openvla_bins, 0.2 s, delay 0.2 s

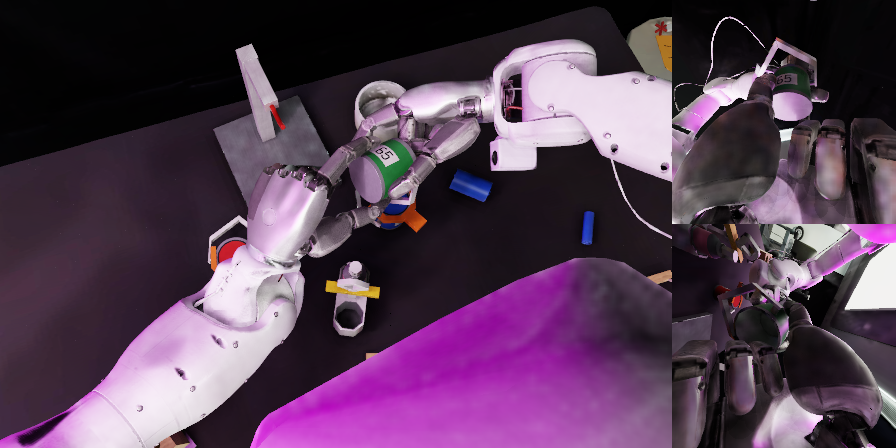R 54 -57 648, -58 81 9, 61 51 -61, 59, tips -48 -65 196, -46 -139 201, -24 -81 96, -2 -80 89, 17 -88 80. L 47 -60 656, 80 -42 43, -24 -88 -41, 58, tips -48 65 189, -49 140 195, -24 86 93, -4 87 86, 15 92 76. Camera 795, 0 -33 -94

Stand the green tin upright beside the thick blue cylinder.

128 128 128 128 128 128 129 128 128 128 128 128 128 128 128 128 128 128 128 128 128 128 128 128 128 128 128 128 200 128 127 128 128 129 128 128 128 128 128 128 128 128 128 128
